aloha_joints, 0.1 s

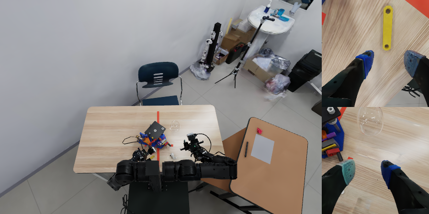R joints 6 94 -54 124 77 -19 5, 261 -215 209, 73 24 -64, 32 -95 1, 33. L joints 6 -27 34 105 -15 -21 67, 173 80 50, 14 -23 -96, -84 -54 0, 41. Camera -172 -30 1359, 53 0 -85, -1 -100 -1
[0.099, -0.464, 0.591, 1.832, -0.258, -0.362, 1.170, 0.44, 0.099, 1.649, -0.945, 2.159, 1.347, -0.328, 0.089, 0.35]

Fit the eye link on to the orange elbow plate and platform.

[0.084, -0.449, 0.601, 1.793, -0.252, -0.367, 1.157, 0.32, 0.099, 1.649, -0.945, 2.159, 1.347, -0.328, 0.089, 0.36]
